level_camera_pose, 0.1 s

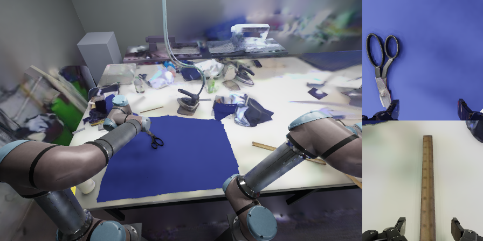R 752 897 547, -44 88 16, 35 0 94, 70. L -335 846 660, -2 100 8, -82 3 -58, 87. Camera 969, -1 74 67, 100 2 0
R688724387456588516535500594070 L416711415498600508418503442087

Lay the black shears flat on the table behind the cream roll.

L437725425500600502416501446088
